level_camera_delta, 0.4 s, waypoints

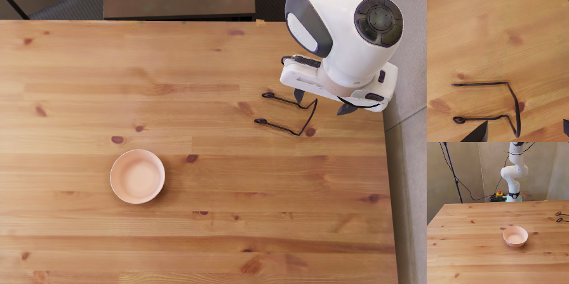R 228 802 277, 1 100 0, 95 -1 -32, 84. Camera 954, 0 97 23, 100 1 0

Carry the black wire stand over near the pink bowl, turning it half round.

R495526506499500501500
